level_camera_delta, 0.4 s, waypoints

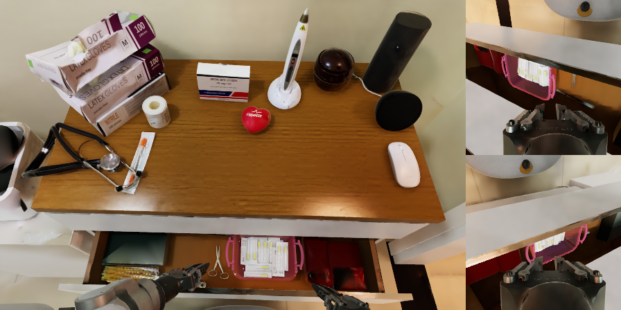R 210 784 79, -41 75 52, -87 -50 2, 19. L -66 778 126, 48 76 44, -85 53 3, 20. Camera 627, 1 87 49, 100 -1 0

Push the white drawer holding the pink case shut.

R499506485503502501481 L500500500500500500501
